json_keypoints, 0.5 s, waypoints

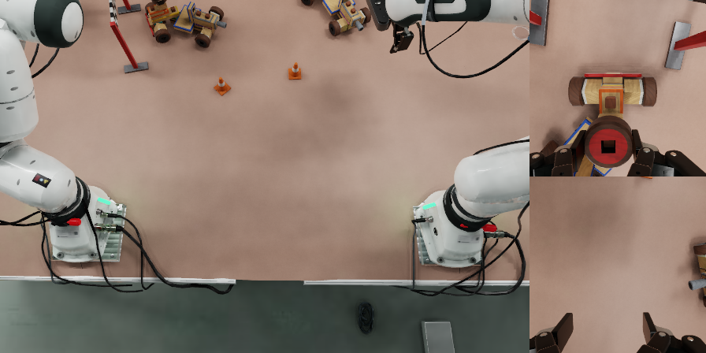R 466 -348 186, 0 0 -100, 97 24 0, 77. L 668 355 133, 1 -2 -100, 92 40 0, 52. Camera -264 -1 1123, 31 1 -95, 1 -100 0
{"right": {"points": [466.6, -348.1, 305.6, 419.0, -359.5, 185.7, 513.6, -336.2, 185.6]}, "left": {"points": [667.8, 357.9, 253.1, 701.3, 369.4, 133.0, 635.6, 341.1, 133.2]}}

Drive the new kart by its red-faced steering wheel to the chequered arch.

{"right": {"points": [466.5, -348.1, 305.5, 418.8, -359.5, 185.6, 513.8, -336.1, 185.5]}, "left": {"points": [652.6, 370.5, 252.1, 667.1, 375.7, 132.1, 638.9, 362.2, 132.2]}}
